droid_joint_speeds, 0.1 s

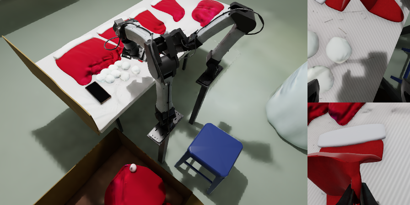R joints 27 71 23 10 19 33, 316 -131 79, 81 4 -59, -13 -96 -26, 8. L joints -17 97 85 -66 19 49, 322 73 157, 9 -37 -92, -93 -37 5, 87. Camera -201 572 800, 35 -43 -83, -77 -64 0

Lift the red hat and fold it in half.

[0.00, 0.11, -0.09, 0.22, 0.04, -0.08, 1.00, -0.39, 0.80, 0.77, -0.11, 0.14, 0.43, 0.21]
